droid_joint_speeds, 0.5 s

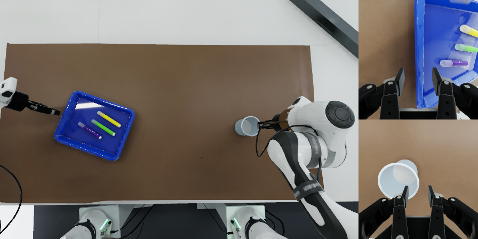R joints -2 -8 0 -133 0 126 -5, 489 -414 136, 0 0 -100, 8 -100 0, 40. L joints 15 28 5 -94 -27 96 53, 563 531 71, -20 -53 -82, -29 -77 57, 45. Camera 442 -23 870, 10 -3 -99, -1 -100 3

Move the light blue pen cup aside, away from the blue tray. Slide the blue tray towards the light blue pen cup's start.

[0.00, 0.11, 0.00, -0.07, 0.00, 0.17, 0.00, 0.54, -0.04, -0.01, -0.02, -0.15, -0.03, 0.14, 0.02, 0.48]
